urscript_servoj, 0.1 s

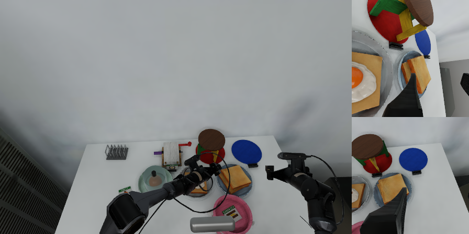R joints -25 52 -49 18 47 -26, 262 -364 267, 71 -9 -70, -11 -99 2, 98. L joints -51 107 -67 -8 -6 -55, 334 -115 157, 53 -67 -52, -7 -65 76, 72. Camera -101 59 959, 70 -2 -71, -5 -100 -2
servoj([-0.4399, 0.9094, -0.8502, 0.3154, 0.8128, -0.4528]) # right
rq_move(5) # right
servoj([-0.8913, 1.8735, -1.1770, -0.1313, -0.0997, -0.9562]) # left
rq_move(71) # left

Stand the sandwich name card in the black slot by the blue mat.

servoj([-0.4388, 0.9109, -0.8450, 0.3183, 0.8070, -0.4540]) # right
rq_move(2) # right
servoj([-0.9362, 1.8485, -1.2301, -0.0726, 0.0896, -0.8668]) # left
